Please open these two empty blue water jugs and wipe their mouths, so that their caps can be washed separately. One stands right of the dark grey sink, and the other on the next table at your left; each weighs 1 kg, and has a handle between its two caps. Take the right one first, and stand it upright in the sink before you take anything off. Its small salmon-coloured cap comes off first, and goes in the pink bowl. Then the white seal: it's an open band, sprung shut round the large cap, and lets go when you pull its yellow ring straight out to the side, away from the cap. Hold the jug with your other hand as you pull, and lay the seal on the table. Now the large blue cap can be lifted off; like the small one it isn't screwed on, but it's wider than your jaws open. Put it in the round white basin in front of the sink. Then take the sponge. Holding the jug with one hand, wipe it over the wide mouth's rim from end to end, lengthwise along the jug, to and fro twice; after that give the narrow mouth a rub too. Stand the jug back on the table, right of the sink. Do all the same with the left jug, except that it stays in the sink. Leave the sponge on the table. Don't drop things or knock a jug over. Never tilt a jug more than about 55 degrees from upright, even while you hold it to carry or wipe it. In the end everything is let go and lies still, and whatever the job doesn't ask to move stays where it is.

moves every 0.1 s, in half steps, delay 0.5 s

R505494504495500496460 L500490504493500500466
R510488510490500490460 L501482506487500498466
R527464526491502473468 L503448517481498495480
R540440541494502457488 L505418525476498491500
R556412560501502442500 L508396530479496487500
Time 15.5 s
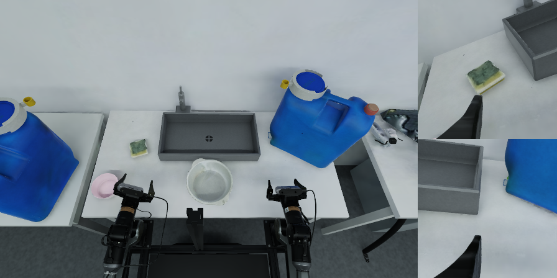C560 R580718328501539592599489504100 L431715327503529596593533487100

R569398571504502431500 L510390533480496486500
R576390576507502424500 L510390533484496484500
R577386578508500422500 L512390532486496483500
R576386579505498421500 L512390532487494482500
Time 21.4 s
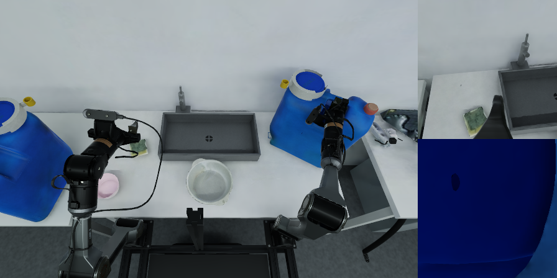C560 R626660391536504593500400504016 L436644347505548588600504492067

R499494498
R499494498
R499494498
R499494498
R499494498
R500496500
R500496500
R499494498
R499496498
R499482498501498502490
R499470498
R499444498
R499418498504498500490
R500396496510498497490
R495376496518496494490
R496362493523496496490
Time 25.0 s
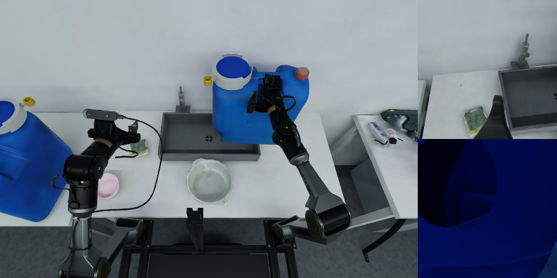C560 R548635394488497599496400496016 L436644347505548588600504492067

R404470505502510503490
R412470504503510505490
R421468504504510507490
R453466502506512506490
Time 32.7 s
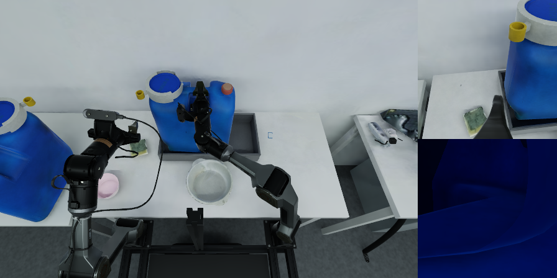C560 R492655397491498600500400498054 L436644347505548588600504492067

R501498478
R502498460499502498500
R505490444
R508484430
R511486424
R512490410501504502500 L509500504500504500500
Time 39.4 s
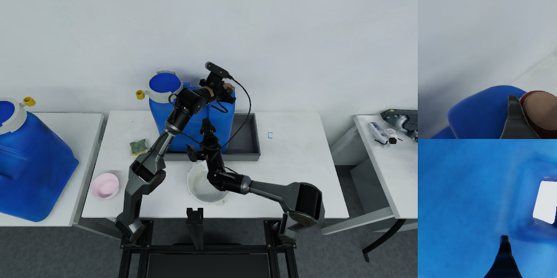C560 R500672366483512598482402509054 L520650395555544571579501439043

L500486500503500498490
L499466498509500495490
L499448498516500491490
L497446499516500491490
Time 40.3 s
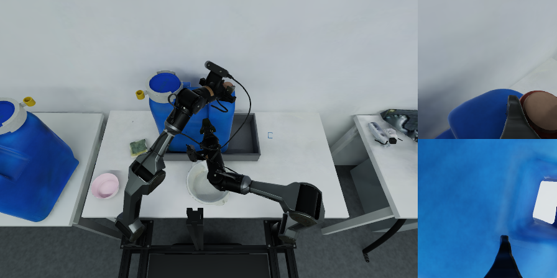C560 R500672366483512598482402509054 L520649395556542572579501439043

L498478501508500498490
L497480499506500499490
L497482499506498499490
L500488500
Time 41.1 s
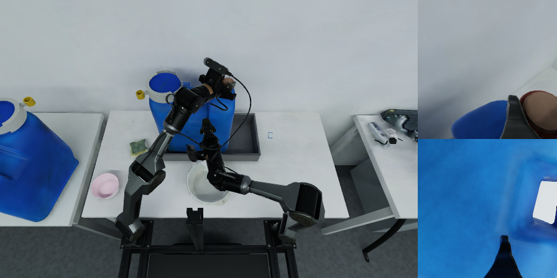C560 R500672366483512598482402509054 L520643395557536574579502438043

hold
hold
hold
L488502495498500501490
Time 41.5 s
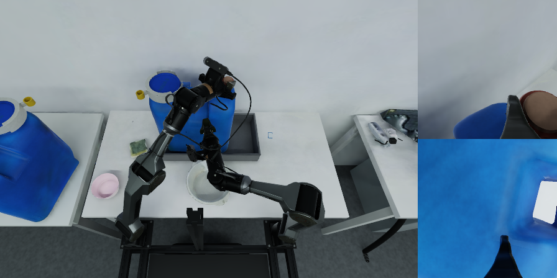C560 R500672366483512598482402509054 L520642395557535575579503439042

L478500490497498502490
L447500475491496505490
L418494462491492508490
L385492444489488509490
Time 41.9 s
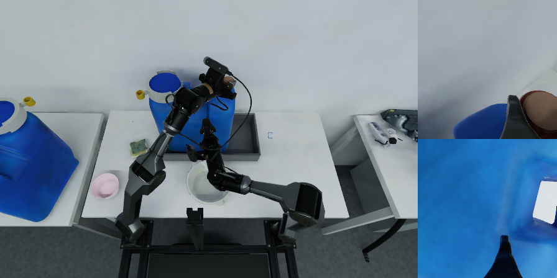C560 R500672366483512598482402509054 L520642395557535575579503439042

L363492436489484509490
L350494432488480507490
L345496432490478506490
L344504433490474506490
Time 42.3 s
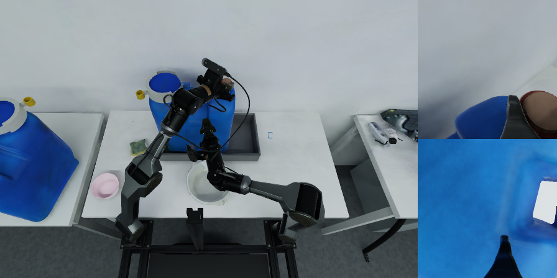C560 R500672366483512598482402509054 L516642392555537574579503439042

L343512436491472505490
L343528436490468506490
L341540437485466506490
L343556436481462507490
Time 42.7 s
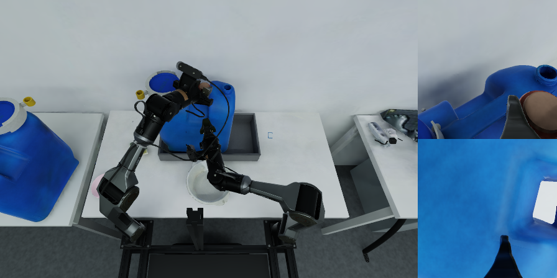C560 R500672366483512598482402509054 L495638382548542577584503446042

L345568435479458508490
R494490501501502502500 L346576437478454506490
R489482504504504502500 L341576442475450505490
R471460510508510509500 L340578447473444502490
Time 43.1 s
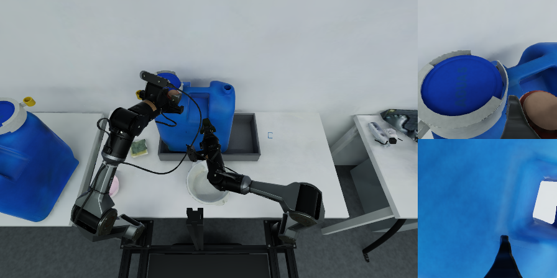C560 R500672366483512598482402509054 L470638371534544583592503461042

R455444514509516516500 L340580447473442502490
R445438516510518522500 L353596446471444498490
R443436512510520525500 L363610443472446495490
R454454508505516520500 L388632438473452493490
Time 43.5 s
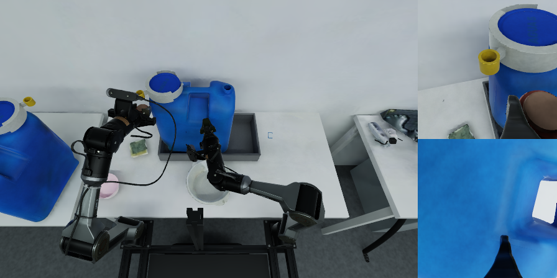C560 R500671366483511598482402508054 L444646362512552585599504484042

R466470506502510515500 L405644435474456492490
R479490500500504507500 L423652438478462490490
R486500499 L430656443479466491490
R486506496 L434658446480468489490
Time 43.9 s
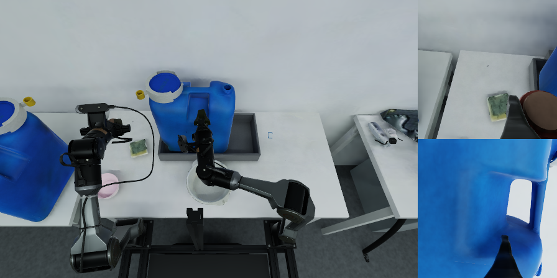C560 R494661370492504600492400503054 L417657354483562577598504518042

R486508496 L435658448479468487490
R488508495 L435658448478466485490
R488506495 L437660451476468482490
R491506496 L446654462476474482490
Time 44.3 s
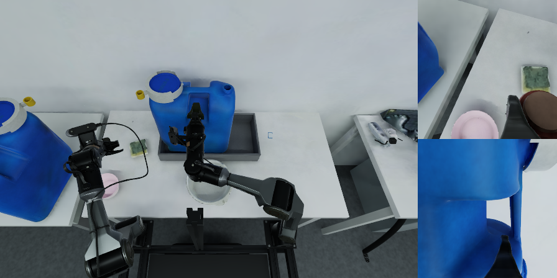C560 R490655371498500600500400500054 L401681344469573561591505540042

R494504497 L457644469478478483490
R497502499 L474634483485486486490
L483626491490492490490
L490608494493496492490
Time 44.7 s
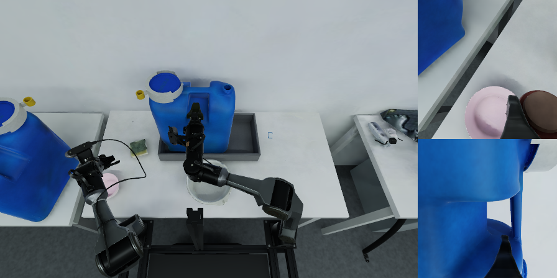C560 R489655371498501600500400501054 L390704335463580547583505556042

L494592494494498494490
L498570492495498496490
L502556492
L503538489
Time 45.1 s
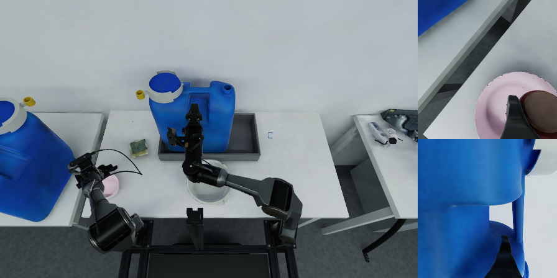C560 R489656371498501600500400501054 L384727332467588534577505564042

L505524488
L508518486495498496519
L508516486495498496519
L507516484495498496513
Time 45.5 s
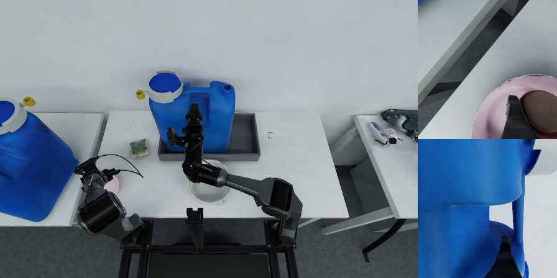C560 R489656371498501600500400501054 L382740333468589532576504564042

L507516484495500496500
L506514487495500496500
L504508491
L502504496
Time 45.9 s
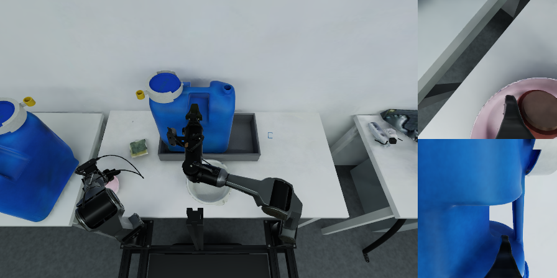C560 R489656371498501600500400501054 L382742333467589533576504565053

L502502496
hold
hold
hold
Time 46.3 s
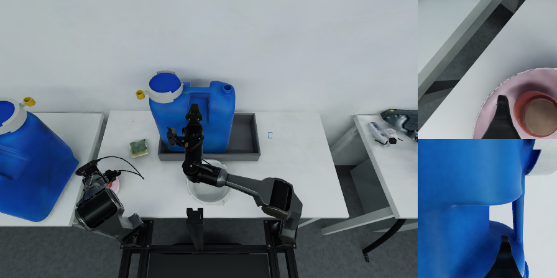C560 R489656371498501600500400501054 L382743332468590531576505564060

hold
R499498514 L502488499
R498498529 L502474499
R499500558 L501438502496500498500
R504502583 L497404506498500497500
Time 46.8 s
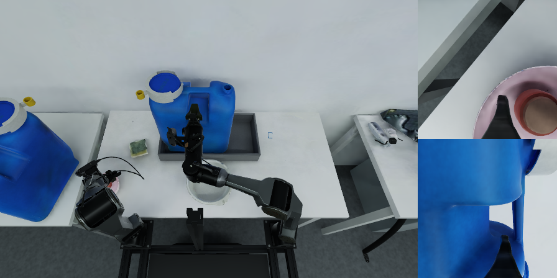C560 R489656371498501600500400501054 L382743332468590531576504565060

R506502594500500496500 L506378515504504500490
R505502592 L522370517508510502490
R503502577 L549364532520522507495
R502502563501498497500 L568358546531532510500
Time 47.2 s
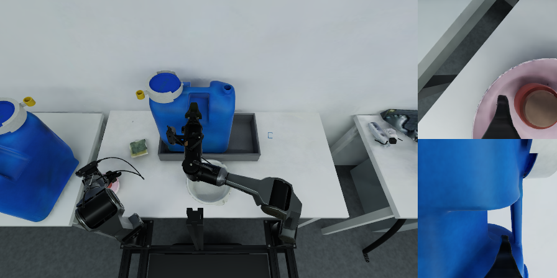C560 R488655373497501600501400501054 L383743330470591529576504565060

R503504549 L581354557538540510500
R502504540 L583350560540544509500
R502502527 L586348561540546509500
R502502515 L587346558537548508500
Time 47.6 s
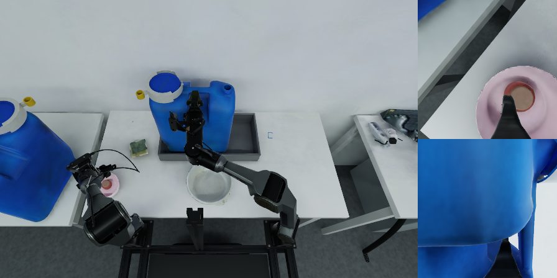C560 R488655387497501600501400501054 L385725332471591531577503563051

R502502508 L589346557537548508500
R503502505 L591346554535550508500
R505504504499500498460 L593346553535552508500
R506504506499500498460 L593346553532552507500
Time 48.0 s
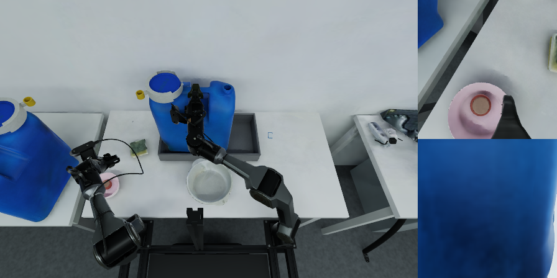C560 R488655394496500600501400500054 L396704340476582552588496547051

R505504504499500498469 L593350553532554507500
R505492501503502501489 L592352551530554508500
R507486500503502501493 L580376546526548508500
R505486501503500501493 L573390539523542508500
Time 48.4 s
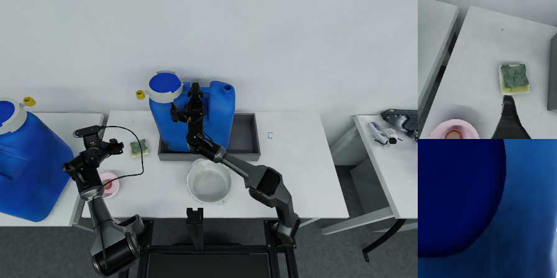C560 R488655395496500600500400500047 L409681350490569571598493521051

R503488501503500501493 L553424527516532504500
R504488500 L540442516514524504500
R505488501 L525466507508514502500
R505490501 L515480503505508501500
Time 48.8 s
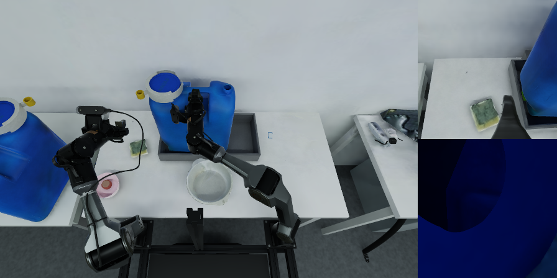C560 R488658396496503600500400503016 L423656359509555583600496492051

R504490500 L510488501
R502490499 L510490501
R501492497 L509490499
R501492497 L507490500
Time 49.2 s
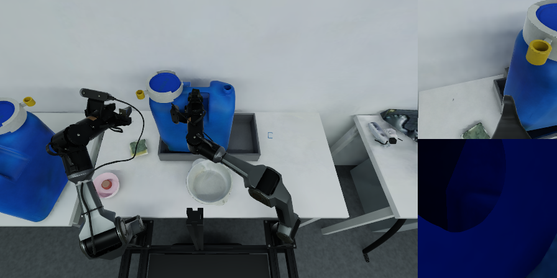C560 R488658396496503600500400503016 L430645364521549584597500476051

R501492497 L505490501
R501492497 L504494500
R502492499 L503498501
R501492497
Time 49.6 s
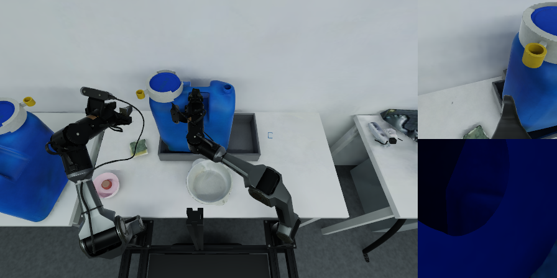C560 R488658396496503600500400503016 L430645364522549584597501474051

R502494499
R502494499
R501494497
R502494499
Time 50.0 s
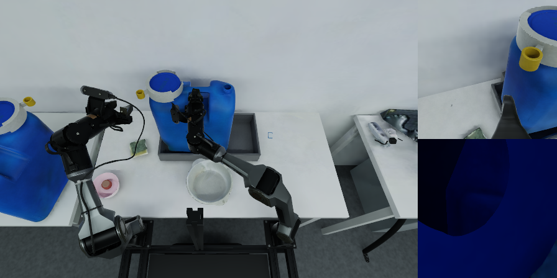C560 R488658396496503600500400503016 L431644364523548585596501473051

R502494499
R502494499
R502496499
R502496499
R502496499
R499496498
R502496499
R502496499
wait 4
L507498508494500501500
L515498514490502503500
L527504535483500503500
L535512552480498505500
L532528567485496502500
L524542574491494501500
L516540567
L511530558503494501500
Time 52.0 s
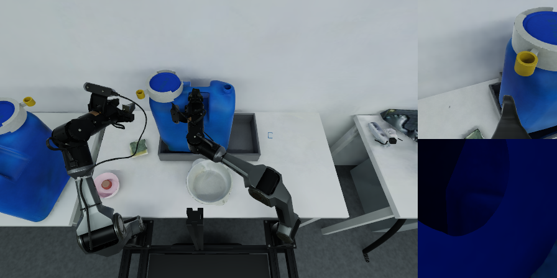C560 R488658396496503600500400503016 L434643366525550583596501471051

L504524544
L501518534
L498512520
L494506510
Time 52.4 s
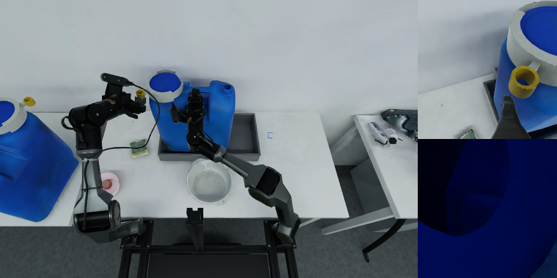C560 R488658396496503600500400503016 L440648377525557578595500470051

L495504507
L495504507
L494504506
L494504506
